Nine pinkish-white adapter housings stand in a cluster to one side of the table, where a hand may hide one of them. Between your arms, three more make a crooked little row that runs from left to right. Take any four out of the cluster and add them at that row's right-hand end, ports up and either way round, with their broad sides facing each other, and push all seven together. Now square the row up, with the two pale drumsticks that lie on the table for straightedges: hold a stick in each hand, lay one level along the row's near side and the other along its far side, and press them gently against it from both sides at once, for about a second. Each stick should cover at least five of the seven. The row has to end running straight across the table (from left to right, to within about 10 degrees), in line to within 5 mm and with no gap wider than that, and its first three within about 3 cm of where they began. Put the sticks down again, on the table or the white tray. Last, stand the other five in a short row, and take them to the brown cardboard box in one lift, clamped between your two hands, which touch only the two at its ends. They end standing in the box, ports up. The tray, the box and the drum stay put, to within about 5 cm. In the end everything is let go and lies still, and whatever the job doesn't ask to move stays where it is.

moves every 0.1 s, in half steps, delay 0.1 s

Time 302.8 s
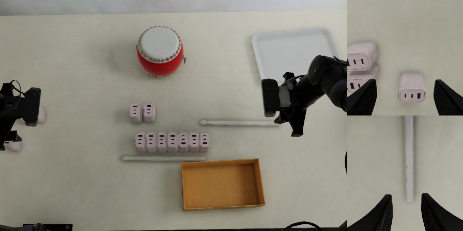C568 R570692329483599501501499600029 L399688319496600500504501400060

L435550480
L469534488
L496520494
L504516496
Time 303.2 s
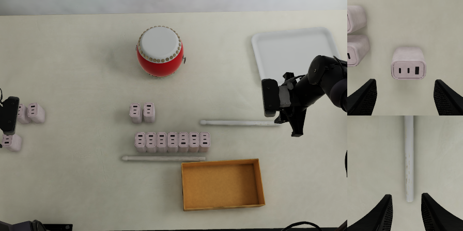C568 R570692329483599501501499600029 L388692317496600501503501400060

L506516496
L506516496
L504512496
L502508498
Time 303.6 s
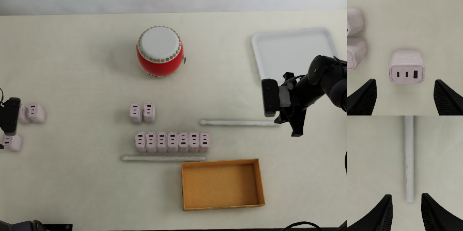C568 R570692329483599501501499600029 L389694317498600500503500400060

hold
hold
hold
hold
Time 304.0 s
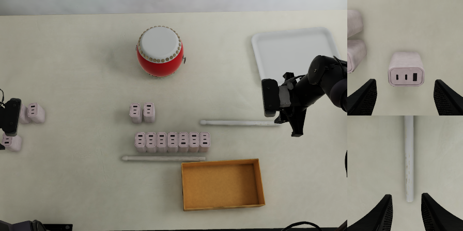C568 R571692329483599501501499600029 L389694316499600500503500400060

L500526498500498500500
L500552498500496500500
L500560500
L498552502
L498532504
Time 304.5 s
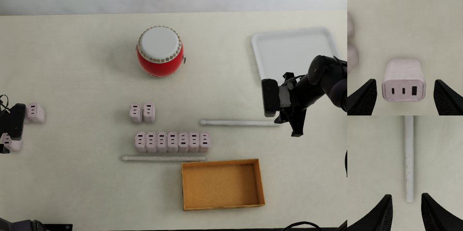C568 R571692329483599501501499600029 L389702316499600500504500400060

L500520504
L500508502500498500472
L500502502500498500472
L502498500500498500483
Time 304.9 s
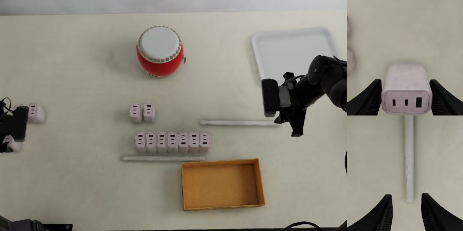C568 R571692329483599501501499600029 L389705316498600500504500400046

L500496502500498500490
L500452502500498500490
L502410500500498500490
L510380501
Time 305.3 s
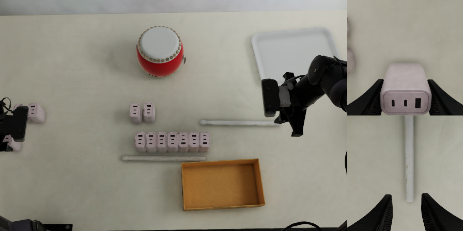C568 R571692329483599501501499600029 L389703316499600500504500400043

L518372503
L567408512
L611442520500500500490
L646470528500502500490
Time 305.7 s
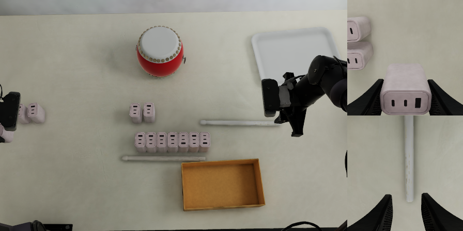C568 R571692329483599501501499600029 L394687318499600501504501400043

L658482529
L662490527500500500490
L662490525
L660490529500500500490
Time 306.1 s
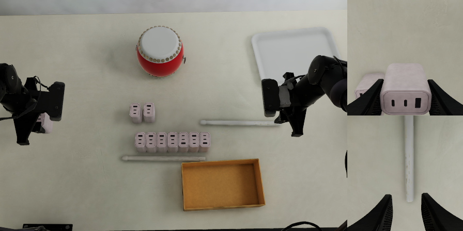C568 R571692329483599501501499600029 L421685323500600501502501400043

L660492533
L660492533500500502490
L660490533500500502490
L660490533500502502490
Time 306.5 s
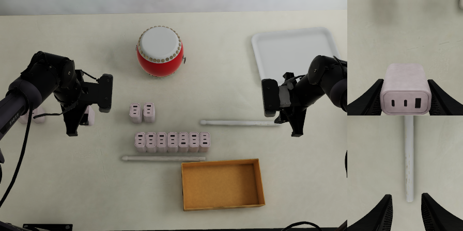C568 R571692329483599501501499600029 L448685328501600501501501400043

L660490533
L654492531504500498490
L648494527508500496490
L634502526510500493490
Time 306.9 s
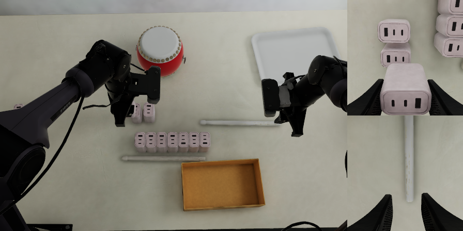C568 R571692329483599501501499600029 L475686334502600502499502400043

L624508525512500493490
L579504515508500496490
L539496510
L512488507
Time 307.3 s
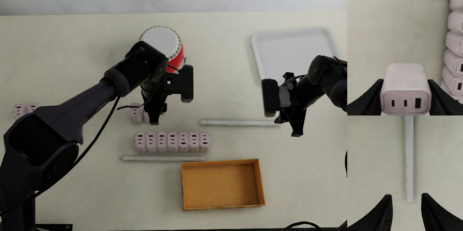C568 R571692329483599501501499600029 L492689337505600505498505400043

L504486508
L502486508
L502486508
L500490504
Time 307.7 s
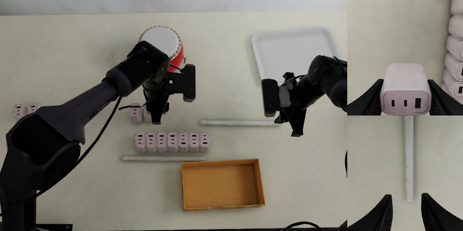C568 R571692329483599501501499600029 L493688337506600506498506400043

L498494500
L500496498
L500496498
hold
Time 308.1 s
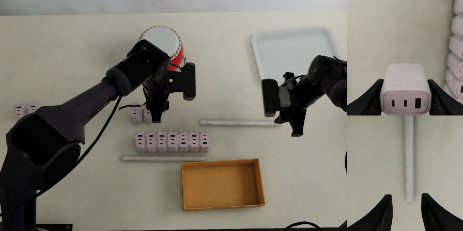C568 R571692329483599501501499600029 L493688338505600507499507400043

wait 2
L500526500498500502490
L500554502494500504490
L496578500490500509490
L494592500489500511490
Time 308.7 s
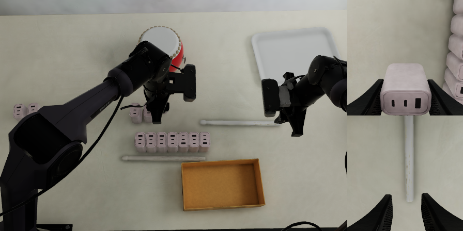C568 R571692329483599501501499600029 L493691337503600505498505400043

L494578502492500506490
L496562504
L498542506
L496532506
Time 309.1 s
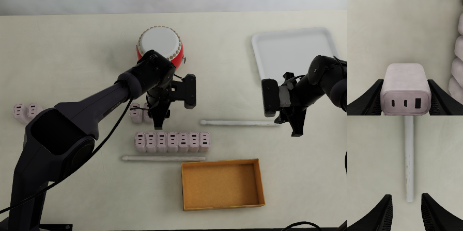C568 R571692329483599501501499600029 L493702337499600500498500400043

L496524504500500500519
L494518502500500500519
L494478500500500500513
L492440500
